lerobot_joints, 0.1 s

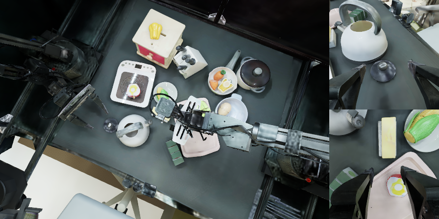R joints 5 13 17 -4 36 9, -45 -3 80, -1 39 -92, 100 1 -1, 41. L joints -83 19 83 -62 -80 -12, -156 258 61, -31 -91 -28, -95 32 0, 66. Camera -120 8 721, 14 6 -99, 40 -92 0
{"right_j1.pos": 5.4, "right_j2.pos": 13.0, "right_j3.pos": 16.5, "right_j4.pos": -3.8, "right_j5.pos": 36.2, "right_j6.pos": 9.3, "right_grip.pos": 61, "left_j1.pos": -82.9, "left_j2.pos": 19.3, "left_j3.pos": 83.3, "left_j4.pos": -62.2, "left_j5.pos": -79.8, "left_j6.pos": -11.6, "left_grip.pos": 100}

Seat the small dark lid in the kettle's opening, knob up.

{"right_j1.pos": 9.3, "right_j2.pos": 6.1, "right_j3.pos": 22.8, "right_j4.pos": -3.6, "right_j5.pos": 35.9, "right_j6.pos": 8.3, "right_grip.pos": 63, "left_j1.pos": -83.1, "left_j2.pos": 19.1, "left_j3.pos": 83.6, "left_j4.pos": -62.6, "left_j5.pos": -79.8, "left_j6.pos": -11.3, "left_grip.pos": 99}
